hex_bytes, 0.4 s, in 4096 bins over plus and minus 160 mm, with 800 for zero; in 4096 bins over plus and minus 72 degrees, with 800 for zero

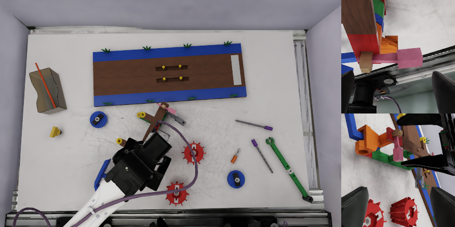R -38 651 -241, -62 19 76, 32 -82 47, 69. L -90 696 -94, 0 100 -1, 90 0 -44, 83. Camera 841, 1 99 13, 100 -1 0

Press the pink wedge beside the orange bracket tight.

8008008008008008002E67FF80380480080080007C
